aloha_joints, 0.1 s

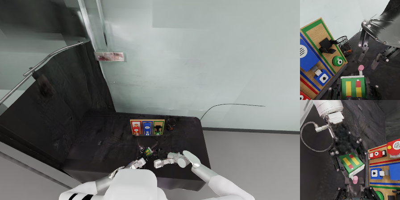R joints 46 71 -73 -120 3 1 23, 372 -83 149, 36 73 -58, 72 18 67, 22. L joints -12 38 63 -107 -6 5 20, 390 -29 115, 76 -63 -15, -63 -67 -39, 52. Camera -41 -64 1186, 67 5 -74, 8 -100 1
[-0.207, 0.671, 1.096, -1.869, -0.107, 0.080, 0.342, 0.74, 0.811, 1.243, -1.267, -2.091, 0.047, 0.011, 0.404, 0.31]

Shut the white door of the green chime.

[-0.186, 0.685, 1.030, -1.827, -0.337, -0.068, 0.240, 0.51, 0.807, 1.263, -1.267, -2.085, 0.025, -0.061, 0.371, 0.87]
